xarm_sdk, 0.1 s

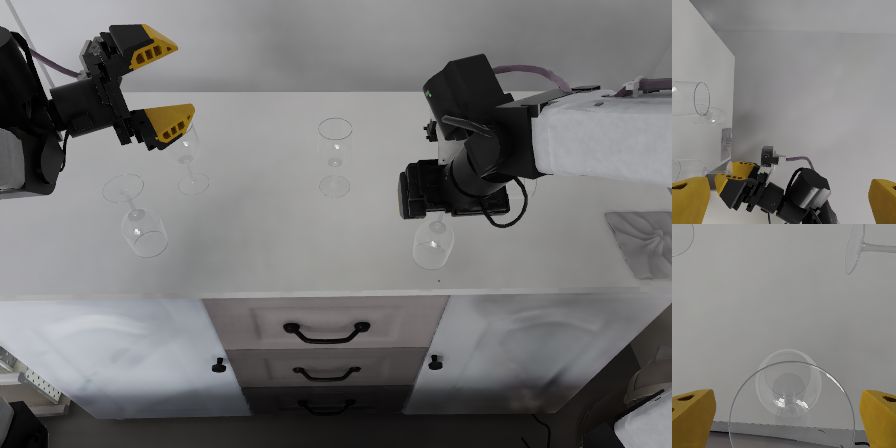R 342 -162 127, 47 3 -88, 6 -100 0, 72. L 422 177 262, 49 -87 -1, 2 0 100, 81. Camera -80 -5 602, 63 -2 -78, -2 -100 1
right.set_servo_cartesian([342.1, -161.7, 127.1, 179.9, -28.3, 3.7])
right.set_gripper_position(653)
left.set_servo_cartesian([421.8, 177.5, 262.2, 90.5, 0.8, 29.3])
left.set_gripper_position(731)

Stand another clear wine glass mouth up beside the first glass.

right.set_servo_cartesian([342.7, -163.5, 126.0, 179.6, -28.5, 3.2])
left.set_servo_cartesian([421.8, 177.5, 262.1, 90.6, 0.8, 29.4])
left.set_gripper_position(742)
